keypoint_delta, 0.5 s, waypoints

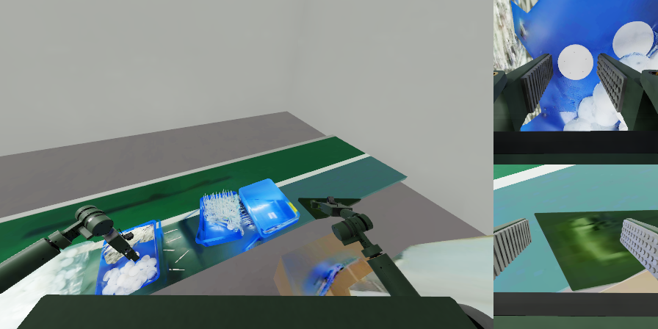R 412 735 565, -1 66 76, 100 4 -2, 85. L -545 811 315, 0 100 0, 83 0 -56, 47. Base. Camera 835, 0 63 78, 100 0 0

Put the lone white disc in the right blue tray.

R500500500 L501504499503500497496500502 B500500500
